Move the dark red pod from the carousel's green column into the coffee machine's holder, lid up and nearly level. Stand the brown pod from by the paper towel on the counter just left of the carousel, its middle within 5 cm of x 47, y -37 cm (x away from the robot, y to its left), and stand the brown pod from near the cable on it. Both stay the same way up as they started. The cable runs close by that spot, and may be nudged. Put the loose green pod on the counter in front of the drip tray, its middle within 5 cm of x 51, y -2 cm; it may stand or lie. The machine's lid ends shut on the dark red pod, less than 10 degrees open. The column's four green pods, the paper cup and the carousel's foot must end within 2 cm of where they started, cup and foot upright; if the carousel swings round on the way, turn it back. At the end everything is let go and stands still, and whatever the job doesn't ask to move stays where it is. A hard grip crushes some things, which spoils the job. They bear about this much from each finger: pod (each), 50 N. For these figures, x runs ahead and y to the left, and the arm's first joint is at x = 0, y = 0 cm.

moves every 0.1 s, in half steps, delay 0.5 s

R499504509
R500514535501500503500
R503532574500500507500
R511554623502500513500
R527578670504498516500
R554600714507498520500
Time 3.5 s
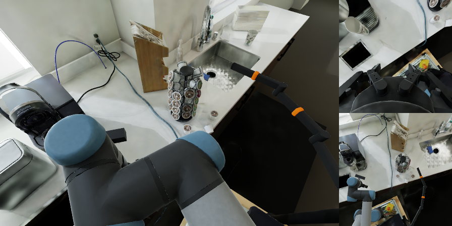C554 R465625280499600504598500522085

R552586675507498516500
R582600695510498518500
R619614710515498518500
R604594669512498514500
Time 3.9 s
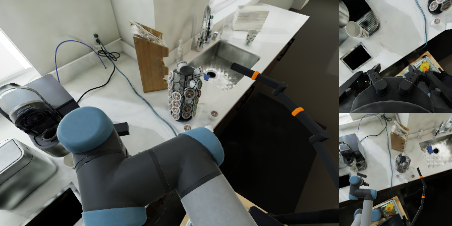C554 R465628291496600505597503522085

R645610684519498516500
R687622686524498514500
R658602645519498511500
R699614644525498508500
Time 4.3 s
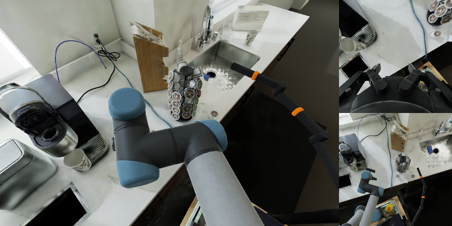C554 R471638312489599508597509523085

R732620631529498506500
R691598597526500504500
R720604584530500501500
R734606564532500498500
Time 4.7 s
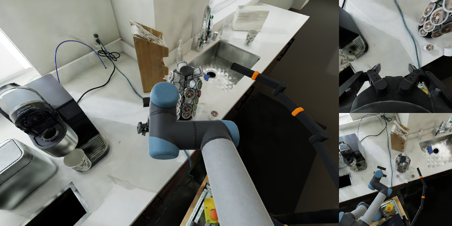C554 R487650335482597515596514525085

R689584542525500496500
R700586528526500495500
R696580511526500492500
R691576499525500489500
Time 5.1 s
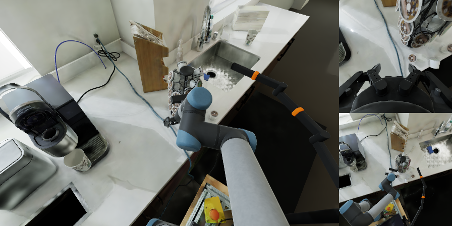C554 R511663352479594526595513527085

R671568490522500490500
R632554485517500491500
R585536486510500494500
R548524489507500497500
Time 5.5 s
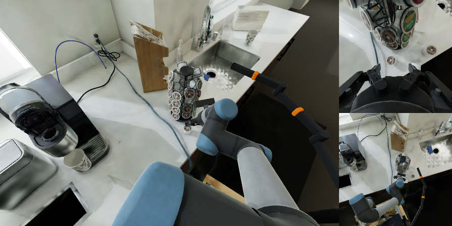C554 R536673359481591538595509529085

R523514493
R510510494
R503508495
R500508496
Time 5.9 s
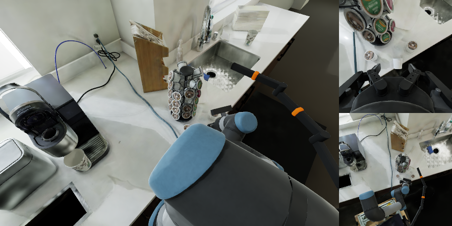C554 R557681359484587546596501529085

R499506495
R498504496
hold
hold
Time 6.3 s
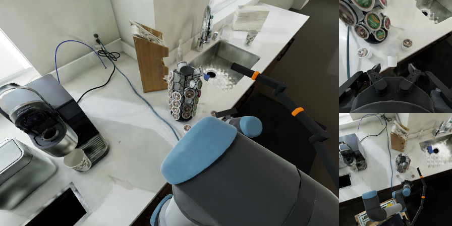C554 R562682359486586548596499530085

hold
hold
hold
R495510504
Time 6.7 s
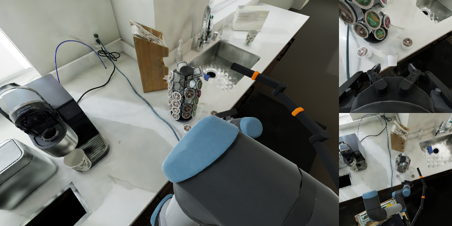C554 R562683358485586548596500530085

R490520508
R487528511
R488526509
R487528511
R489526510
R488528512
R488526512
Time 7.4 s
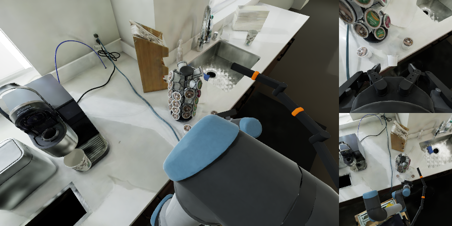C554 R561685358485586548596500529085

R489526510
R492518509
R493518508
R495516509
